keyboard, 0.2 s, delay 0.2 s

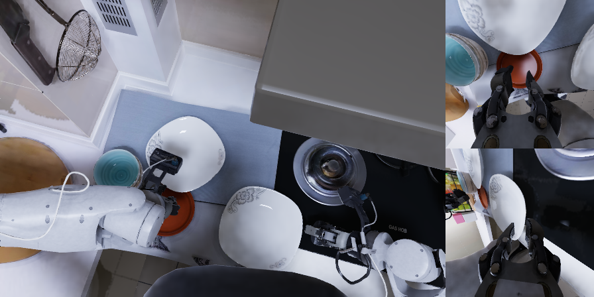R 222 886 83, -65 69 32, 71 70 -6, 23. L -140 856 156, 9 95 31, 93 3 -36, 24. Camera 957, 0 95 32, 100 0 0

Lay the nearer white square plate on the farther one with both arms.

L> d25 f5 s13 i1 q3 l7
